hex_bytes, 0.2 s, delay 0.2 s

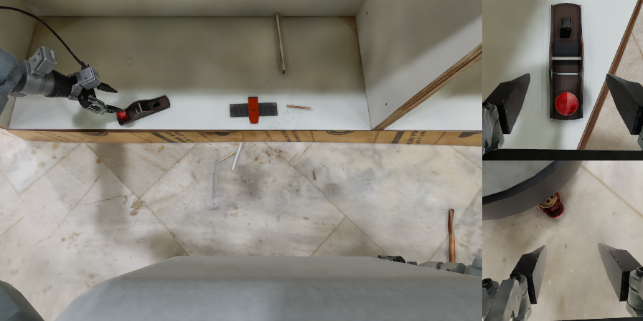R 374 836 -110, -52 86 -2, -3 1 100, 49. L -382 715 394, 49 85 21, 40 0 -92, 69. Camera 927, 0 96 27, 100 0 0

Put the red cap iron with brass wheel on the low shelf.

81D82981D82080D7F680D8008008008008008004ED
